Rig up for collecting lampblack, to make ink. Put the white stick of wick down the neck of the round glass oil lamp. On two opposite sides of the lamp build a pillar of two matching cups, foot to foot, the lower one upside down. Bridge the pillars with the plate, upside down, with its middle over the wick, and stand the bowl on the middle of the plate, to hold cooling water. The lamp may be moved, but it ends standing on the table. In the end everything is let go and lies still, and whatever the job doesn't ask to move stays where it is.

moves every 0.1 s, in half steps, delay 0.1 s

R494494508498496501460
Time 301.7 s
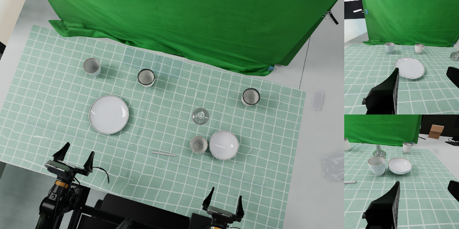C580 R553796225533536587594488469100 L412789269535523591594490466100

R487486514494492502460
R471470544487480504471
R454454570481468506490
R439454599479462506500
R429462614479460506500
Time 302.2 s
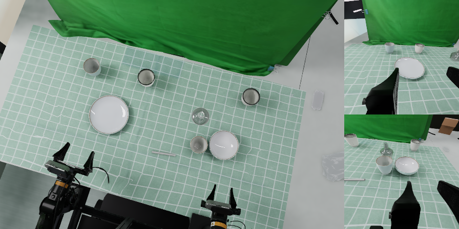C580 R548793232521546586598489482056 L412789269535523591594490466100

R428478625481464506500
R430488631485470504500
R437500635488476503500
R444510639493482504500
R462518642497488505500
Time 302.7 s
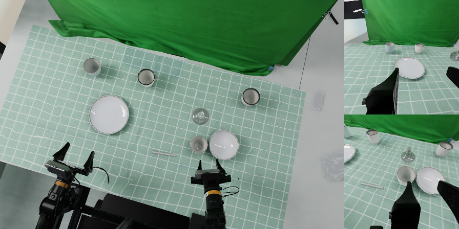C580 R534790258500559581600493505056 L412789269535523591594490466100

R477524644500494506500
R493528642504498507500
R505534638506502507500
R509534612506502507500
R513530588506502505500
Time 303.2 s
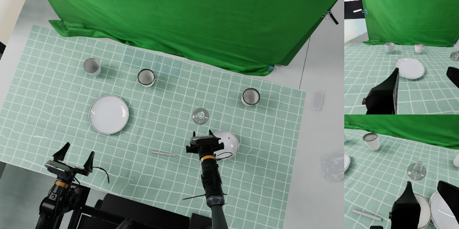C580 R531798287495561579600498508056 L412789269535523591594490466100

R510520555505502503500
R508512533
R505504517
R505500511
R507496508
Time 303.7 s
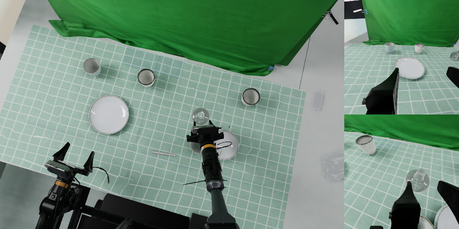C580 R532803295494560580600500507056 L412789269535523591594490466100

R506496507
R504498507
R504498505
R504498505
R503498503
hold
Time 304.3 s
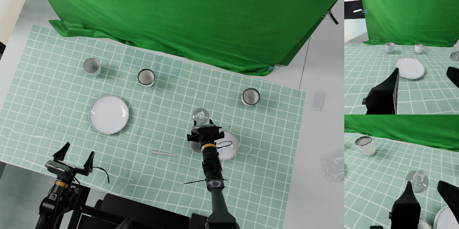C580 R532802296494559581600500507056 L412789269535523591594490466100

hold
hold
R497514520
R493526540
R492532546
R492530544
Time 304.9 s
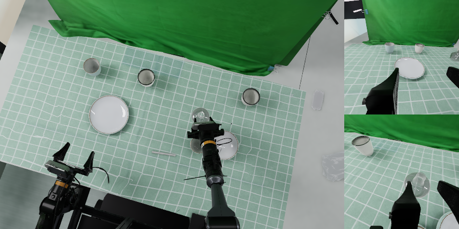C580 R533805300495559581600500507056 L412789269535523591594490466100

R491524534
R491518528
R490508515
R490502507
R490500501
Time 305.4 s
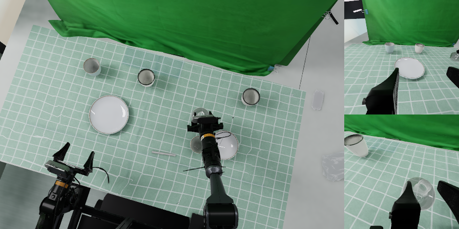C580 R533810306496559581600500506056 L412789269535523591594490466100

R489500499
R491500498
R491500498
R494500500
R496500499
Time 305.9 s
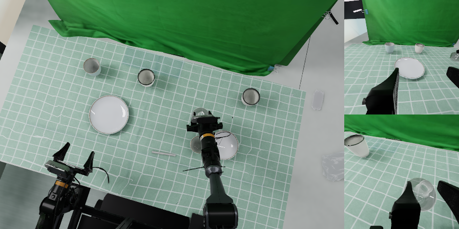C580 R532810307495559581600500506056 L412789269535523591594490466100

hold
hold
hold
hold
R500500500500500500460 L507496504493504504500
R500500500500500500460 L517492510487508506500
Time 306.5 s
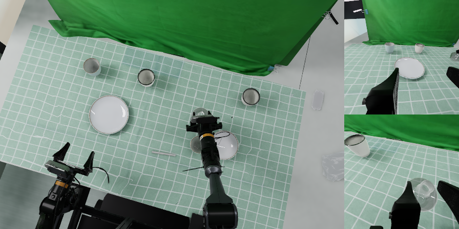C580 R532810307495559581600500507056 L412789269535523591594490466100

R500500500500500500460 L537486529474514512500
R502502499500500500477 L555478545466520518500
R502500499500500500477 L574482562464524521500
R502500499500500500477 L586492573465524523500
R500494500 L596510589469524522500
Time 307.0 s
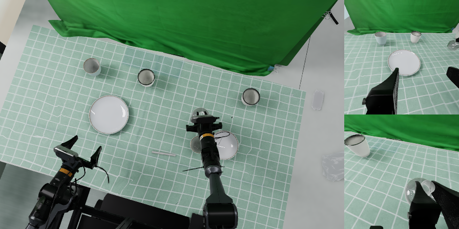C580 R532810307495559581600500507024 L421789276541549577590491458100

R498486501 L604520599471522521500
R493462506 L606526609478518517500
R491440513 L608526613485516513500
R460442549499494496490 L601526619492512509500
R435450583498490494490 L598520622497510505500
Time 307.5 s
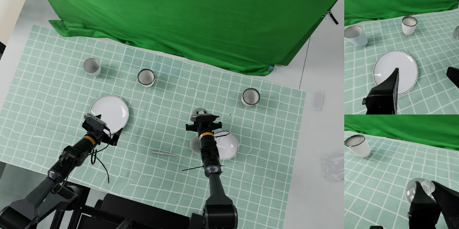C580 R531807308495561579600500506024 L441797297541571558585495447100

R418462605499488496490 L590512630505506503500
R415478610498490499490 L583508634508502500500
R426478611500492500490 L577508636512500497500
R435472615505494503490 L572512635513500496500
R447474599507494504490 L558514614513500496500
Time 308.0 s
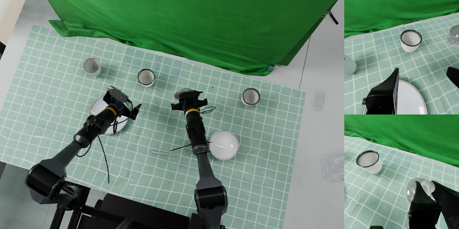C580 R515802330490562578599498514024 L458802324541571557583498444100

R455480582507494504490 L546514593512500497500
R473500550505496503490 L529508563508498498500
R484514525 L516500541506498498500
R493512510 L509494522
R496500507 L504490513
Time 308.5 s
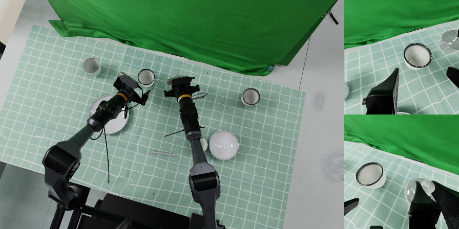C580 R508806343487561578599499516024 L466807338541569560582501443100

R496484507509500502490 L503490510
R496476507509500502490 L503490510
R497476505507498502490 L503490510
R497478505506498500490 L503492510
R499480504506498500490 L502492508
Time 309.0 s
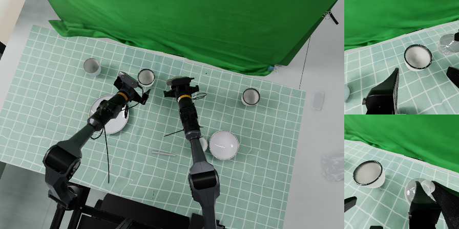C580 R508808343487561578599500516024 L466806338541568560582501443100

R499478504 L502496506
R501482504 L501496504
R499484502
R500486500
R500488500
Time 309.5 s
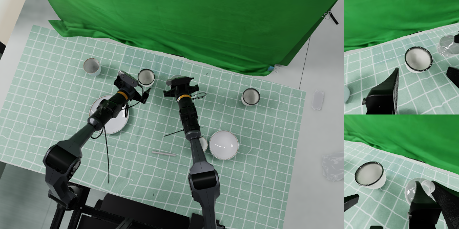C580 R507807344486560579598500517024 L466805339542567561583500444100

R500492500
hold
hold
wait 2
R500510500 L510514512
R501520502 L521528523
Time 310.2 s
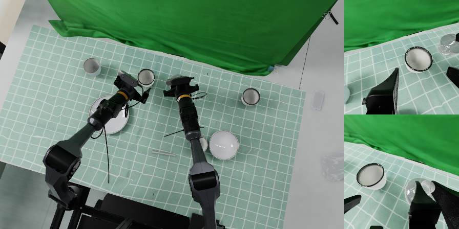C580 R507805344486559580598500517024 L467806340542567561583500444100

R502522501 L525536530
R502522501 L525534528
R500526500 L521526523
R500526500 L517518516
R500526500 L516514512
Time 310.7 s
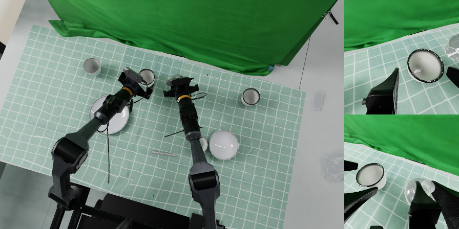C580 R507806344486557581598500518024 L470812346541568561583500444100

R500526500 L515512510
R502524499 L515510508
R502524499 L514510506
R502522499 L516510506
R500520500 L516510504
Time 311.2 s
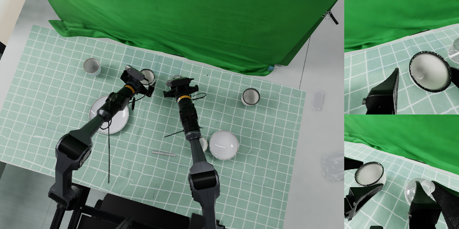C580 R507807344486558581598500518024 L471815348541567562583501445100

R500520500 L513508502
R500520500 L510504499
R502516499 L510502497
R500508500 L507498496
L507498496
